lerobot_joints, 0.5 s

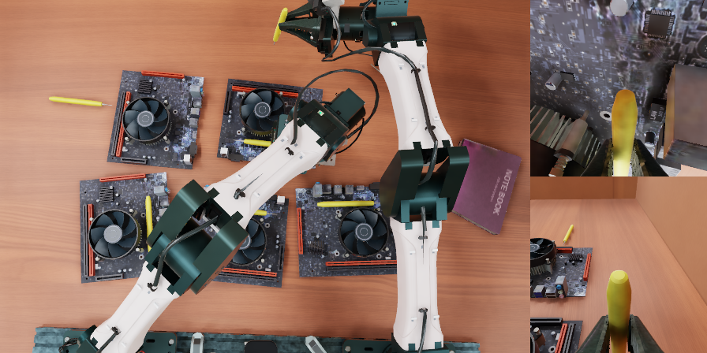R joints 6 161 150 -35 -72 -45, 589 -26 151, 11 97 -21, 99 -11 2, 10. L joints -43 144 119 -68 -24 49, 395 -19 30, 26 32 -91, -97 8 -24, 10. Camera 148 1 863, 21 0 -98, 4 -100 1
{"right_j1.pos": 6.3, "right_j2.pos": 161.4, "right_j3.pos": 150.5, "right_j4.pos": -34.6, "right_j5.pos": -72.3, "right_j6.pos": -45.4, "right_grip.pos": 11, "left_j1.pos": -43.3, "left_j2.pos": 143.7, "left_j3.pos": 119.2, "left_j4.pos": -67.7, "left_j5.pos": -24.2, "left_j6.pos": 49.5, "left_grip.pos": 11}

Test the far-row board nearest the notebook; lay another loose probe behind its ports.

{"right_j1.pos": 6.3, "right_j2.pos": 161.0, "right_j3.pos": 150.0, "right_j4.pos": -34.3, "right_j5.pos": -72.2, "right_j6.pos": -45.6, "right_grip.pos": 0, "left_j1.pos": -43.0, "left_j2.pos": 143.8, "left_j3.pos": 118.1, "left_j4.pos": -66.7, "left_j5.pos": -24.2, "left_j6.pos": 49.8, "left_grip.pos": 0}
